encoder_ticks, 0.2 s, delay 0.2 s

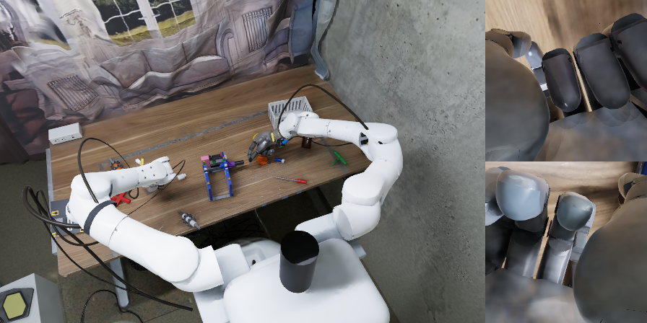R joints 15 -61 -94 -95 43 -25 25, 525 -132 76, -45 64 -63, -67 22 71, 29, tips -50 -146 232, -47 -183 231, -8 -128 156, 13 -124 144, 20 -139 139. L joints -47 45 141 -104 -139 -3 60, 594 273 83, 54 -48 -69, -18 74 -65, 0, tips -43 167 217, -45 171 217, -16 144 139, 0 148 130, 17 150 127. Camera -195 170 1238, 52 -19 -83, -34 -94 0
2216,1355,975,968,2537,1761,2331,29,-50,-146,232,-47,-183,231,-8,-128,156,13,-124,144,20,-139,139,1514,2563,3649,869,472,2013,2736,0,-43,167,217,-45,171,217,-16,144,139,0,148,130,17,150,127

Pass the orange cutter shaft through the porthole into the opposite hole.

2216,1355,975,968,2537,1761,2331,32,-49,-146,232,-47,-183,231,-8,-128,156,13,-124,144,20,-139,139,1496,2447,3728,941,367,1917,2771,0,-43,166,217,-45,171,217,-16,144,139,0,148,130,17,150,127
